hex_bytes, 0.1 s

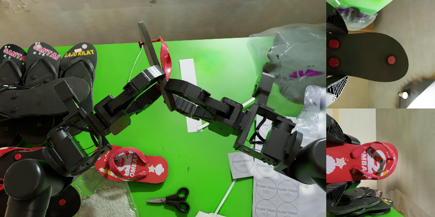R 12 602 232, -90 0 44, 0 100 -1, 71. L -5 602 262, 77 0 64, -1 -100 1, 75. Camera 848, 0 95 31, 100 0 0

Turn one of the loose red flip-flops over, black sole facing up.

80080080080080080070A8008008008008008007A0
